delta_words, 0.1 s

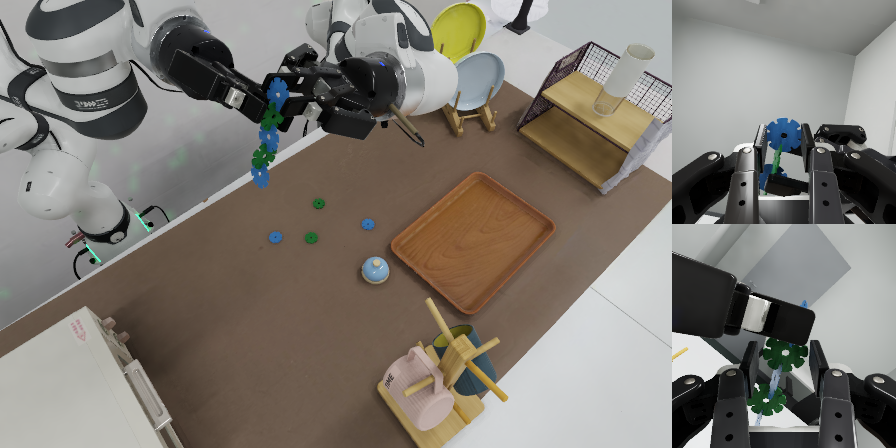R -72 321 352, 69 -6 -72, -54 -71 -46, 41. L -57 301 360, -64 -45 -62, -60 -21 77, 32. Camera 957, 0 83 55, 100 1 0

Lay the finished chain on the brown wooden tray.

R left 28 down 4 away 30 tipnear 1 tipleft 3 open 1 L right 1 tipaway 0 close 32
